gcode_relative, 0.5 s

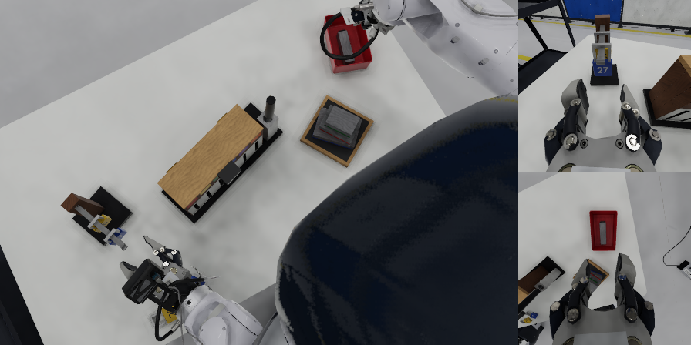R 529 -348 207, 32 -13 -94, -40 -92 -1, 42. L 407 255 106, 93 31 -22, 31 -95 0, 54. Camera 260 71 1023, 16 -10 -98, -54 -84 0

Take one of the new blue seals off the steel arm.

T1 G91 G1 X0.0 Y0.0 Z0.0 A0.0 B0.0 C0.0 S42.0
T2 G91 G1 X26.1 Y10.0 Z-1.4 A-0.1 B-0.3 C0.3 S54.5
